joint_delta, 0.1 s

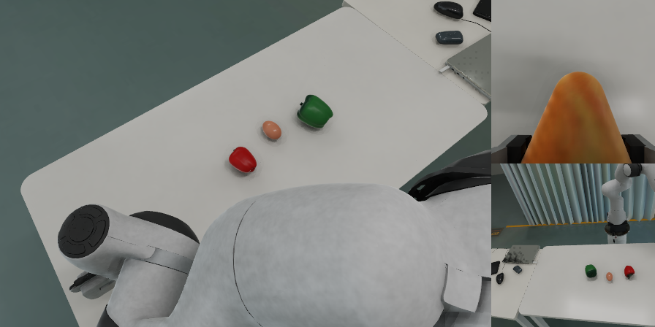R joints 27 34 5 -109 -7 143 88, 539 334 82, 2 -1 -100, -12 -99 1, 66. Camera 320 251 755, 35 -30 -89, -65 -76 0

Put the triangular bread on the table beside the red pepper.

R492498507502510490480501
